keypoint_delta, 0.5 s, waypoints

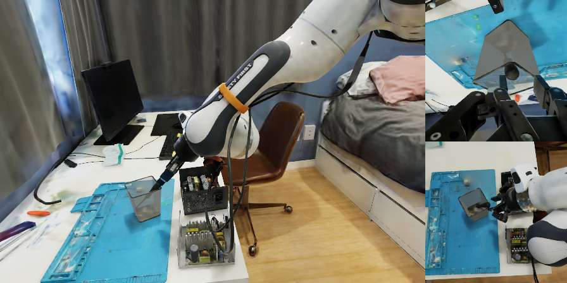R -154 382 615, -61 78 14, -22 1 -98, 32. Camera 535, -1 40 92, 100 2 0

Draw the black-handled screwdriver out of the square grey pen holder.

R480521509498497505494495497
